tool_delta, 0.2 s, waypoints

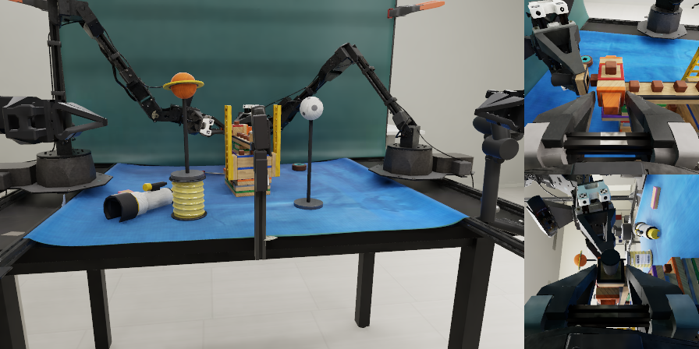R -84 118 1153, -66 1 -75, 1 100 1, 30. L -106 113 1096, 92 24 32, 33 0 -94, 31. Camera 274, 0 22 98, 100 0 0

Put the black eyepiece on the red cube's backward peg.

R505496502501501498489 L500500500500500500490
